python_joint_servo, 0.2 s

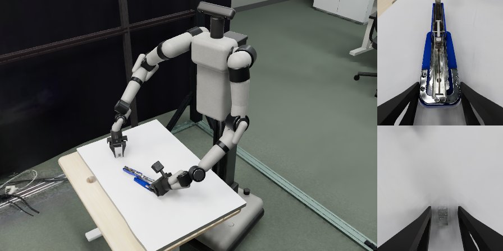R joints 9 60 -15 -104 6 31 -37, 405 -320 13, 22 26 -94, 76 -66 0, 36. L joints -4 12 -22 -63 -21 -17 -61, 460 -20 17, 0 -82 -57, -100 1 -1, 56. Torso joints 640. Base. Camera 1396 920 1255, -65 -51 -56, -62 78 0
right.servo_j([0.160, 1.048, -0.270, -1.813, 0.103, 0.550, -0.652])
right.gripper.move(0.036)
left.servo_j([-0.078, 0.204, -0.376, -1.099, -0.372, -0.301, -1.058])
left.gripper.move(0.056)
torso.move(0.640)
base.move(0.000, 0.000, 0.000)

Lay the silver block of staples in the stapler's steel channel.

right.servo_j([0.157, 1.045, -0.269, -1.814, 0.105, 0.544, -0.653])
right.gripper.move(0.000)
left.gripper.move(0.016)
